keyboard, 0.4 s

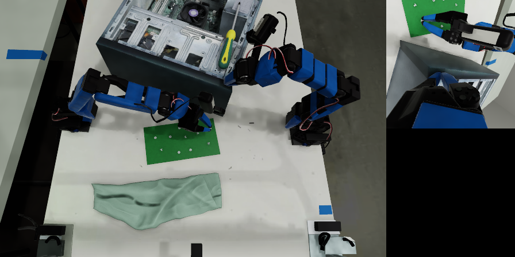R 86 495 296, -64 76 11, -77 -63 -12, 0. L 66 621 244, 72 69 -7, -30 21 -93, 4. Camera 678, 3 94 34, 100 -4 0

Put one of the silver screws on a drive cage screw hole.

R> a1 r1 L> a4 r86 w24 k3 q5 l11 x4
